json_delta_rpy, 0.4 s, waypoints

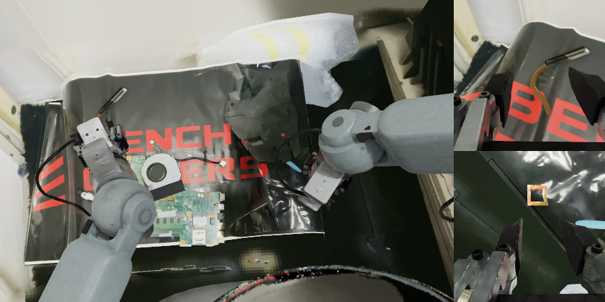R 358 -183 44, 1 0 -100, 64 77 1, 34. L 512 266 94, 73 30 -61, 37 -93 -1, 50. Camera 123 30 1068, 30 -3 -95, -9 -100 0

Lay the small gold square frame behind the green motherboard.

{"right": {"position": {"x": -6.5, "y": 1.7, "z": -2.6}, "rotation": {"roll": -0.6, "pitch": 0.5, "yaw": 0.6}}, "left": {"position": {"x": -2.2, "y": -0.9, "z": 5.7}, "rotation": {"roll": 0.0, "pitch": -0.1, "yaw": 0.0}, "grip": 0.55}}
